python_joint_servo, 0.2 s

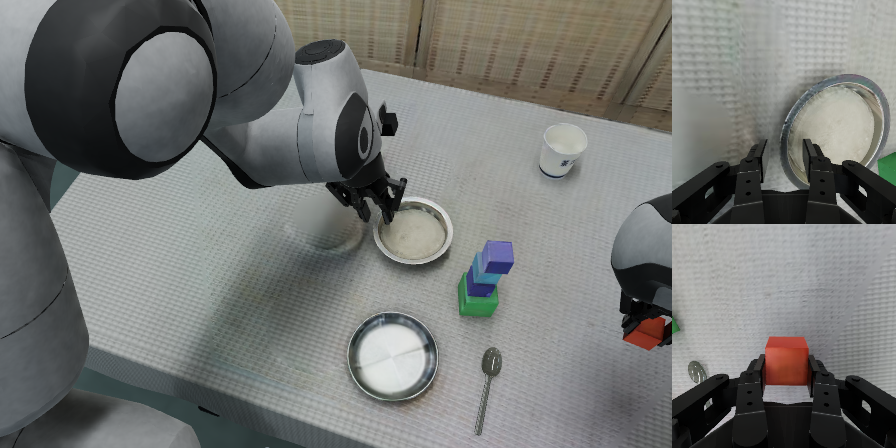R joints -13 -13 5 -156 1 142 -47, 386 -307 147, -2 -1 -100, -13 -99 1, 33. L joints 7 20 -20 -134 -24 155 -36, 508 95 57, 1 -29 -96, 0 -96 29, 32. Camera -5 1 812, 52 17 -84, 32 -95 1
right.servo_j([-0.225, -0.226, 0.087, -2.722, 0.025, 2.482, -0.815])
right.gripper.move(0.033)
left.servo_j([0.119, 0.350, -0.348, -2.335, -0.415, 2.697, -0.623])
left.gripper.move(0.032)

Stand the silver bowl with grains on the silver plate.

right.servo_j([-0.164, -0.303, 0.133, -2.703, 0.055, 2.397, -0.805])
right.gripper.move(0.000)
left.servo_j([0.105, 0.386, -0.347, -2.319, -0.409, 2.722, -0.629])
